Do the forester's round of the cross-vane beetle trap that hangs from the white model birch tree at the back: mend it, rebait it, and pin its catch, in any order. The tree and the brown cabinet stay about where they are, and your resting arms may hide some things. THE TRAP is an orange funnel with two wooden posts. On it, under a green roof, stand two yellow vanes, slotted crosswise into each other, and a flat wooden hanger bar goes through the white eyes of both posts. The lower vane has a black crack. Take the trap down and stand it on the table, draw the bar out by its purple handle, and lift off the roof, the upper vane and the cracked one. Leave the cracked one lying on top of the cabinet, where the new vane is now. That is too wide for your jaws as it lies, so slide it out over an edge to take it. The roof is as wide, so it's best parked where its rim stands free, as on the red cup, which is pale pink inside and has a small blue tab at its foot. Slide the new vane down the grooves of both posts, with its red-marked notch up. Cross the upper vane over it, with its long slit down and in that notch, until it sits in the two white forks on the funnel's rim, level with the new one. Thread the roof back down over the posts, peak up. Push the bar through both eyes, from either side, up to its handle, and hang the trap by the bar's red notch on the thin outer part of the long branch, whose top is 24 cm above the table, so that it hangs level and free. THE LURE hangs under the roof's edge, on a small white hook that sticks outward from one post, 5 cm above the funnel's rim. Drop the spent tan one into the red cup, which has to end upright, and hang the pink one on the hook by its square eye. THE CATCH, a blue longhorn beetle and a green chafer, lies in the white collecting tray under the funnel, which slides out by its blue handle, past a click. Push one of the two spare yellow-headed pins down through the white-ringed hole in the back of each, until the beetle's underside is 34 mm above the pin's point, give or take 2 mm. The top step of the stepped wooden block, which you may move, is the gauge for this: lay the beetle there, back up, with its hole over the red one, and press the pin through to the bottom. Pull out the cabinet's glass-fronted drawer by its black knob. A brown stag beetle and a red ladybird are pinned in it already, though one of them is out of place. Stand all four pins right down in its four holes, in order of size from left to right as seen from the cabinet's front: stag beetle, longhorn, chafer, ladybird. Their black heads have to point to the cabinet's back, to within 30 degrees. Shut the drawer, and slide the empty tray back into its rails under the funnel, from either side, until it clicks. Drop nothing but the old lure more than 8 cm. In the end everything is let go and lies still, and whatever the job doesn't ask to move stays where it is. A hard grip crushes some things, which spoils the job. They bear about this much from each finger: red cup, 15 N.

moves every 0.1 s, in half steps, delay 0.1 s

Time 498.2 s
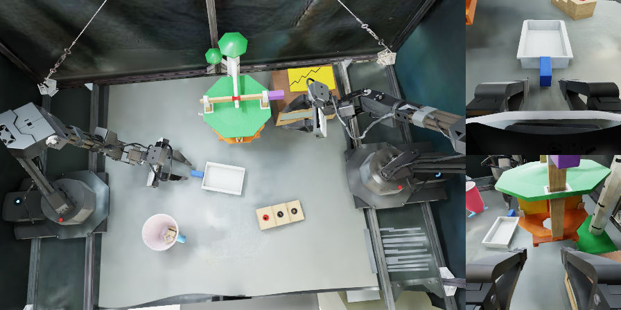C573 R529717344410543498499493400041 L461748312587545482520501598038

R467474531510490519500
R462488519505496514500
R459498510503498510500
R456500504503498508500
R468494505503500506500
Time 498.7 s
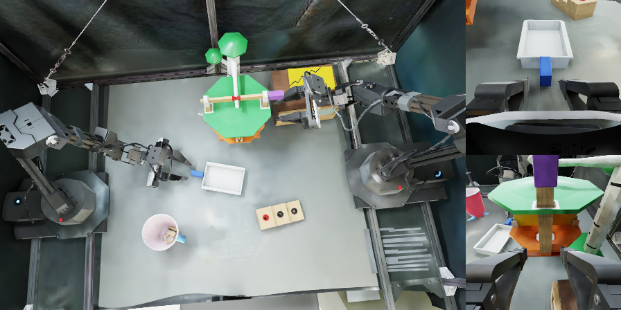C573 R523717348407535493506498400041 L461748312587545482520501598038

R480488506501500506500
R489482507503500506500
R489482507503500506500
R489480507503500508500
R490480505503500508500
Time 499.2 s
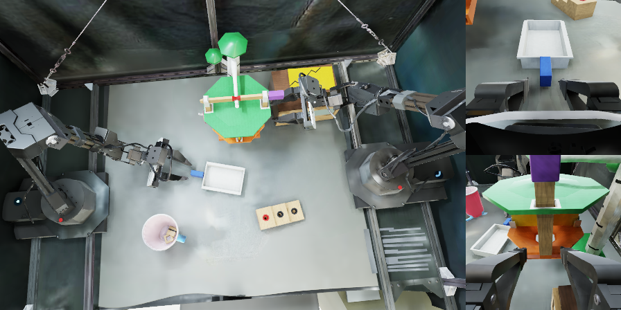C573 R521718348407535494506498400041 L461748312587545482520501598038

R490482505503500506500
R490482505503500506500
R490482503503498506500
R490480503503498508500
R490480505503500508500
R490482505501500506500
R492482503
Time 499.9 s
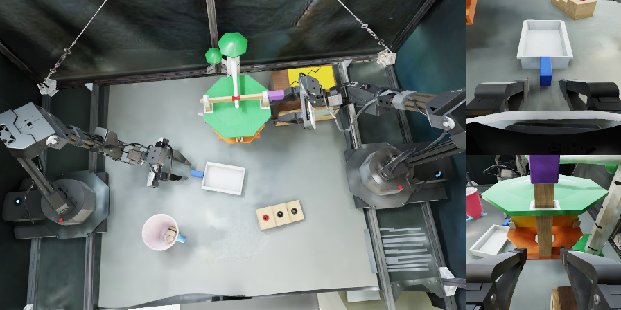C573 R521718348406535494506499400041 L461748312587545482520501598038

R492482503503498506500
R490482505503498506500
R490482505503500506500
R490482505503500508500
R490480505503500508500
